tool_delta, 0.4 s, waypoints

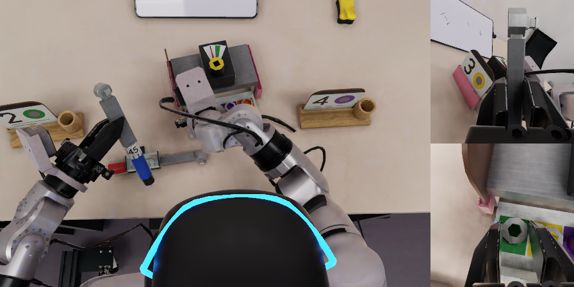R -39 627 267, -25 78 58, 91 -1 41, 22. L -160 488 190, 55 2 84, 69 -58 -43, 14. Camera 671, 0 95 30, 100 0 0

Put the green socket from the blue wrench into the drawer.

R497499500500500500478 L500500500499500501486
